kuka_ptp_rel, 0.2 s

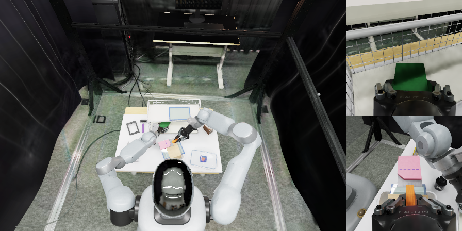R joints 43 63 -104 71 68 15 -60, 485 -15 178, -25 64 -73, 93 37 0, 18. L joints 12 -62 40 -68 -64 16 -14, 710 71 29, 75 -33 -57, -40 -92 0, 68. Camera -140 5 1406, 57 0 -82, 1 -100 1

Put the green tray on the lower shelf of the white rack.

R: GRIP(3.2)
L: PTP_REL {A1 0.07, A2 -0.03, A3 0.04, A4 0.16, A5 0.05, A6 -0.15, A7 0.07}
L: GRIP(54.0)
